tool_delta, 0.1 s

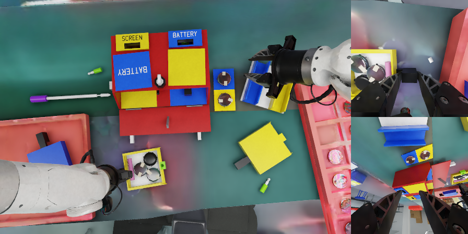R 151 675 192, -62 75 23, -34 0 -94, 41. L -231 843 -97, 0 100 0, -98 0 -18, 32. Camera 868, -5 99 9, 100 5 0

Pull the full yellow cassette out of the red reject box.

R500500500500500500501 L500500500500500500488
